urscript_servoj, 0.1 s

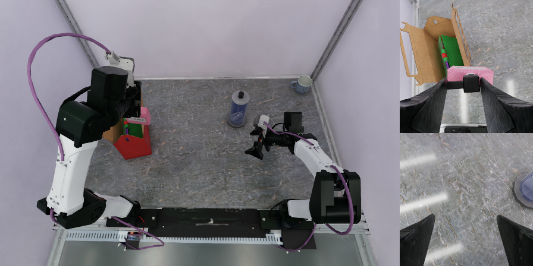R joints 0 78 43 -21 -58 -51, 284 -171 126, 28 86 -43, 95 -32 -1, 86. L joints -28 79 122 -81 -26 -9, 268 237 421, 83 5 -56, -4 -99 -14, 44. Camera -153 -5 970, 50 4 -87, 2 -100 -4
servoj([-0.0003, 1.3536, 0.7509, -0.3728, -1.0196, -0.8925]) # right
rq_move(0) # right
servoj([-0.4949, 1.3709, 2.1247, -1.4129, -0.4515, -0.1619]) # left
rq_move(126) # left

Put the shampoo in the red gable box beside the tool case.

servoj([-0.3184, 1.3391, 2.1258, -1.2853, -0.4027, -0.1997]) # left
rq_move(200) # left
